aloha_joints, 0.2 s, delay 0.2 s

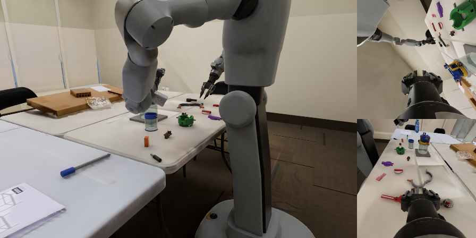R joints 23 21 -111 62 54 42 -55, 396 -441 57, 15 69 -71, 99 -10 11, 32. L joints 28 -19 59 -102 66 6 -59, 369 72 271, 27 -94 23, 56 -5 -83, 22. Camera -246 975 371, 49 -82 -29, -86 -51 0
[0.482, -0.325, 1.037, -1.780, 1.158, 0.101, -1.035, 0.22, 0.397, 0.371, -1.937, 1.076, 0.950, 0.735, -0.962, 0.31]

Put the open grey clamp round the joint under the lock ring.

[0.482, -0.325, 1.037, -1.780, 1.158, 0.101, -1.035, 0.23, 0.319, 0.372, -1.874, 1.005, 1.034, 0.694, -1.044, 0.31]
